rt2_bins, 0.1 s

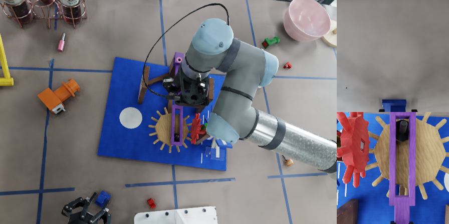R 467 -14 114, -1 0 -100, 12 99 0, 20. L 168 230 23, 60 -39 -70, 54 84 0, 39. Camera 152 199 850, 32 -22 -92, -8 -98 20

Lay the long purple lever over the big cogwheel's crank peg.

0 128 128 128 128 128 128 243 128 128 128 128 128 128 152
